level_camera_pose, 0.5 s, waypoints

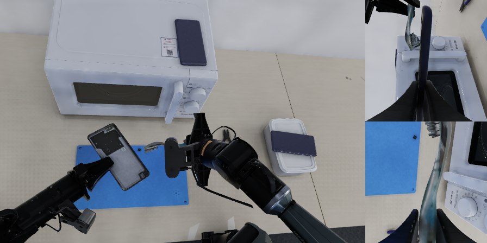R 152 650 252, -16 89 43, -14 -45 88, 16. L -37 652 194, 73 13 67, -11 99 -8, 6. Camera 867, 19 88 43, 98 -21 0
R538662313484589543486455588016 L491663299573513567489599492006

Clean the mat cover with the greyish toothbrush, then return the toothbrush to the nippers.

R528654307473582551483444581000 L491663299573513567489599493000
